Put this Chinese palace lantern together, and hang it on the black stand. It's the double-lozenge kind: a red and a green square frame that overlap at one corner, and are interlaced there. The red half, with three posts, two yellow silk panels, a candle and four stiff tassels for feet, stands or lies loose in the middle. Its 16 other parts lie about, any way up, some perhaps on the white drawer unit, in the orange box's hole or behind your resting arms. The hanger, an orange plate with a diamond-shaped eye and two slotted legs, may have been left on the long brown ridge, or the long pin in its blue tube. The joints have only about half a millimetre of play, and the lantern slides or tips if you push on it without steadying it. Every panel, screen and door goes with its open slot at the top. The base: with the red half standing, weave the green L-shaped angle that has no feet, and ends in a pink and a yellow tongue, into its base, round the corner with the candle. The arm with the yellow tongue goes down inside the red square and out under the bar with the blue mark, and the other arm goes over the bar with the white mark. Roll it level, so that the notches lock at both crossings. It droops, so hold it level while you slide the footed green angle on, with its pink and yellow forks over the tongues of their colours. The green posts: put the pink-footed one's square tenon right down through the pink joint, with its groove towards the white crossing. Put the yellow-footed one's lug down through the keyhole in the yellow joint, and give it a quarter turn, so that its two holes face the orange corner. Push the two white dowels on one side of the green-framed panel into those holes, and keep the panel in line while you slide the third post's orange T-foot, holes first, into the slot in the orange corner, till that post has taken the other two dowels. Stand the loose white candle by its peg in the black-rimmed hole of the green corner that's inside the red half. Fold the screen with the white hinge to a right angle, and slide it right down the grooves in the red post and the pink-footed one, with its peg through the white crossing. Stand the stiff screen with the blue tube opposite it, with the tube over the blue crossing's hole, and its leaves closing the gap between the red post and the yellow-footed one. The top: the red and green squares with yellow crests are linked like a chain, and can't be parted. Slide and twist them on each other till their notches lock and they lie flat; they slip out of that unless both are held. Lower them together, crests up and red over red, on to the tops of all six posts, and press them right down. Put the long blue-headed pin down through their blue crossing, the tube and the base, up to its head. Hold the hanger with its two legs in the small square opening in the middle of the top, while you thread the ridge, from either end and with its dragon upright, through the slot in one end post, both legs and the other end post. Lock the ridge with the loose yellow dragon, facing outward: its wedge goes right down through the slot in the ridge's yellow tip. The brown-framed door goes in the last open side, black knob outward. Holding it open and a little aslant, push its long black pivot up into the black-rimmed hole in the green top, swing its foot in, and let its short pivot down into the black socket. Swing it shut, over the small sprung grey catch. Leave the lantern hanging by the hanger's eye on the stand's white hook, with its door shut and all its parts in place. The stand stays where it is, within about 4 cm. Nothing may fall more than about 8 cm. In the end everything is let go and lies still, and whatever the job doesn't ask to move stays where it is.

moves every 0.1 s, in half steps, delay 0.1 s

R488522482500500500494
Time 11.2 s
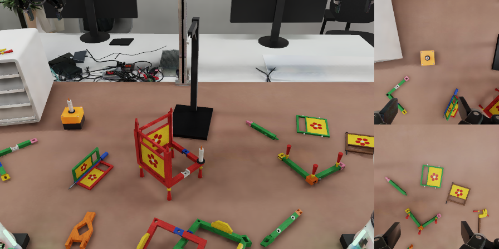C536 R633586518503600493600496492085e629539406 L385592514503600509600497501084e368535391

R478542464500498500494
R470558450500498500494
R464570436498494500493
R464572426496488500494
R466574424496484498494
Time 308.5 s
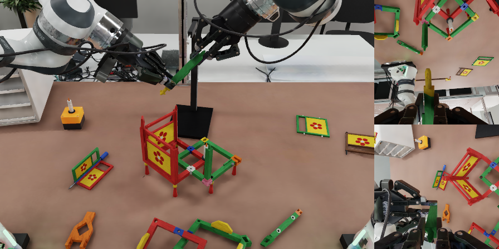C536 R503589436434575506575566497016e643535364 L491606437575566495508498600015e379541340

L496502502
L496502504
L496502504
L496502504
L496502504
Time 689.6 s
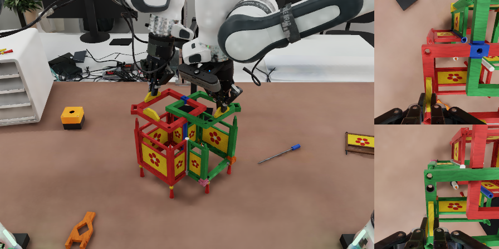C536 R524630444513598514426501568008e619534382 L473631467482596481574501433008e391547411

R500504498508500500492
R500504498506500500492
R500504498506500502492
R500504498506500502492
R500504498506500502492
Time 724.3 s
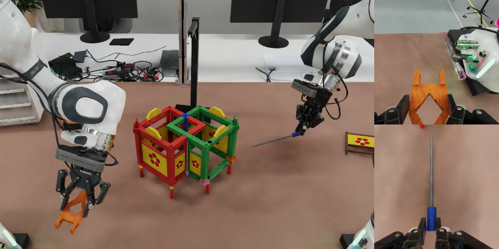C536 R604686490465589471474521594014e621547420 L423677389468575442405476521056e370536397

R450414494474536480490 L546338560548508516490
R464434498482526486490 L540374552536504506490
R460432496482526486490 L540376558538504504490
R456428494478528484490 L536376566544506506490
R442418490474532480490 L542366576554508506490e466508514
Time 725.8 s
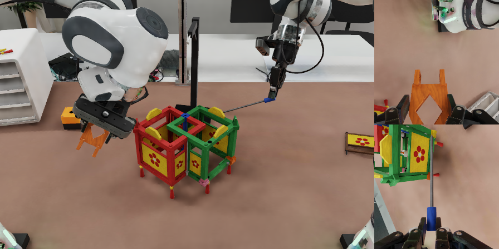C536 R569643481474582448546558568014e615542410 L443627410454587519413452507055e360535392

R420434496480526492490 L558428578546498478490
R414434496480526492490 L562436580544498474490e496504512
R412436498478526490490 L568442582544498470490e494504516
R416442500480524490490 L566446578542498468490
R412442502478526490490 L566458580540498464490
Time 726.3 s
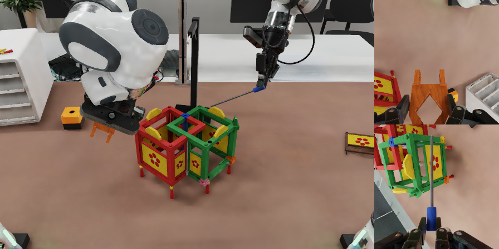C536 R558630477473578443561559552014e613542409 L450622418461583539409458500055e361535391

R408442502478526490490 L566468582538498462490
R414446502478524492490 L560474578536498464490
R412446502478524492490 L558482578534498460490
R410444500478526490490 L560486582534498458490
R418448502480524492490 L556486580530496458490
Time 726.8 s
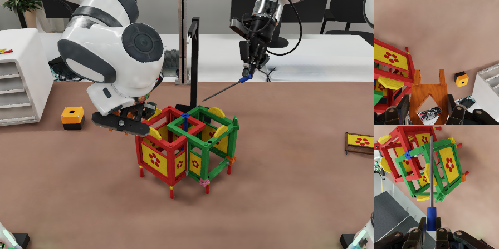C536 R545620475470573439574558534014e610544411 L458623426475579555404472497055e361535391

R414446500478526490490 L558494582530496456490
R410444500476526490490 L562500586530498452490
R420452502478522492490 L558496580528498454490e492504518
R418452500478524490490 L544484564520496464490
R412452500476528488490 L532470548514494474490
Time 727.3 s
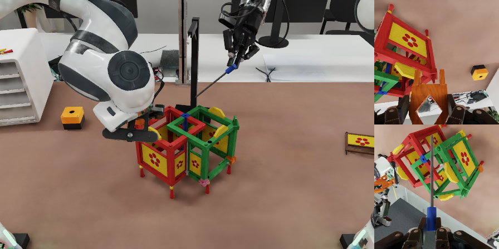C536 R532610472466569436584553513014e607546413 L465630434490574566401490497055e361535392

R426460502478522492490 L530456538510494478490
R422458500478524490490 L532452536510496480490
R418456498474528488490 L532452536510496480490
R410454498470532486490 L532452536510496480490
R408454496470534486490 L526456530508496484490
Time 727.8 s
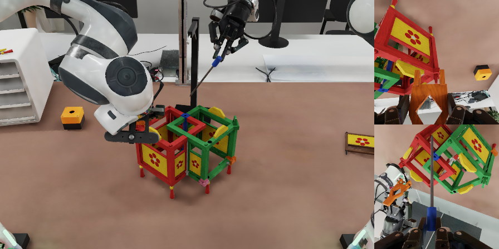C536 R520603470462564433589544491014e604548415 L466631437493573568400494496055e361535392

R414462496470534484490 L520464520504498488490
R418468498470536484490 L510476510502500492490
R424476502470538484490 L502488502
R428484504472538486490 L496496498
R444490508478528492490 L492502496
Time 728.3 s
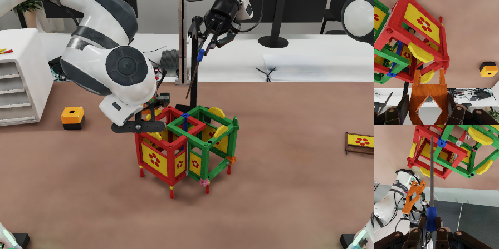C536 R508597467455558432589527464014e601549415 L470625440497571570400501494055e361535393

R450496506478528492490 L492504498
R454502504476528492490 L492506498
R460502504480524494490 L492506498
R466506502482524496490 L492504498
R468508502482524496490 L496502500
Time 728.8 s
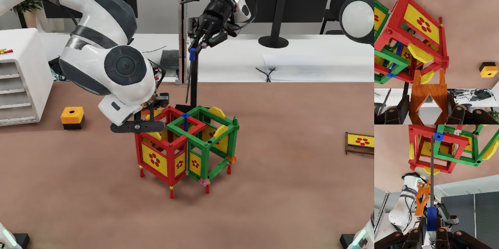C536 R502597467450555433584513448014e600549415 L470625440497571570400501494055e360536394

R472506502484522496490
R476508500482522496490
R478506498482522498490
R480506498484522498490
R484500498488518502490
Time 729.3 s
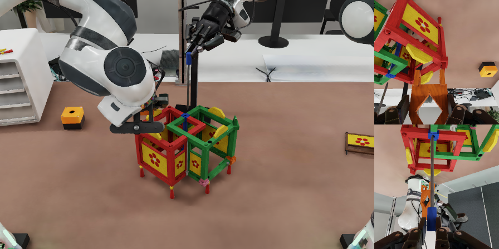C536 R500601467447552434579502438014e600549415 L469626440496571570400500495055e360536394

R488494498494512504490
R490488496496510506490
R488486498496508506490
R488486498498508506490
R488488498498506506490
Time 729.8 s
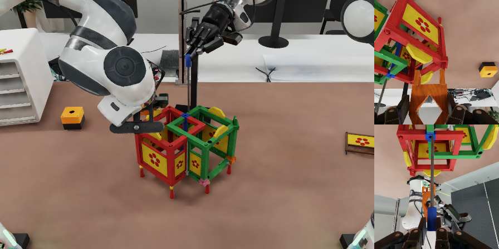C536 R499602467445551434576499435014e601549414 L469626440497571570400501494055e360536394

R490490498498504506490
R494494498
R498496500
hold
hold
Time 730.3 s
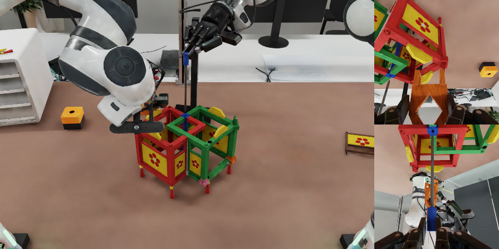C536 R498600467442549435575500433014e601548413 L469626440497571570400501494055e360536394

hold
R500504502
R500508502
R500512502
R500516500
R500518500
R500518500
R500516500
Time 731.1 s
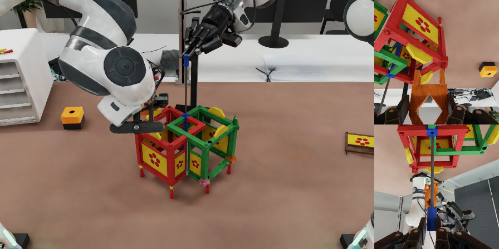C536 R498602467442549435574500433014e601548413 L469626440497571570400501494055e360536394

R498516500
R498514502
R498516502
R498516502
R498516502
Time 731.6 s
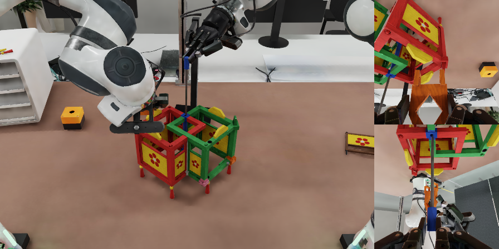C536 R499604467442549435574500433014e601548413 L469626440497571570400501495055e360536394

R496518502
R496518502
R496520502
R496520502
R496520502
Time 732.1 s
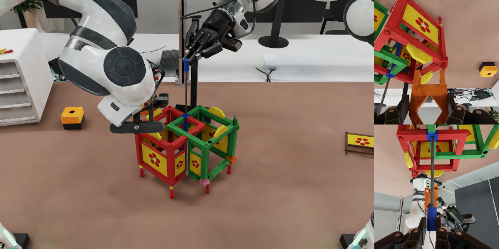C536 R499605467441549436574500433014e601548413 L469626440497571570400501495055e360536394

R498520502
R498522502
R498522502
R498524502
R496524502
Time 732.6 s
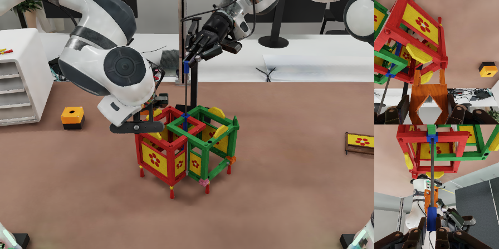C536 R499607467441549436574500433014e601548413 L469626440497571570400501494055e360536394

R496520502
R496518502
R496514502
R496514502
R496514502
R496514502
R496512504
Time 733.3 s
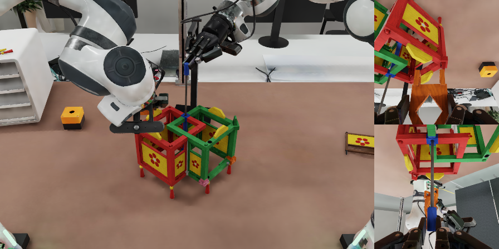C536 R499608467441549436574500433014e601548413 L469626440497571570400501494055e360536394

R498508504
R498502504
R498496504
R498494504
R498494504
